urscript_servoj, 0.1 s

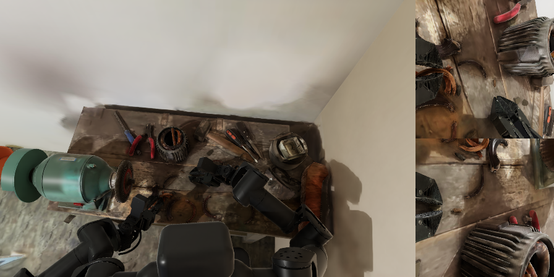R joints -24 -31 44 -116 -15 54 32, 417 31 13, 25 68 -69, 94 -34 0, 10. L joints 34 63 -6 -147 60 35 31, 313 166 32, 65 -31 -70, -44 -90 -1, 8. Camera 62 -35 1154, 42 -1 -91, -3 -100 0
servoj([-0.4186, -0.5490, 0.7614, -2.0274, -0.2670, 0.9492, 0.5554]) # right
rq_move(228) # right
servoj([0.5897, 1.1019, -0.0979, -2.5733, 1.0474, 0.6177, 0.5491]) # left
rq_move(233) # left

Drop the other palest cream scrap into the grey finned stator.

servoj([-0.4257, -0.5497, 0.7613, -2.0392, -0.2675, 0.9711, 0.5563]) # right
rq_move(255) # right
servoj([0.5811, 1.0986, -0.1053, -2.5714, 1.0540, 0.6270, 0.5514]) # left
rq_move(195) # left
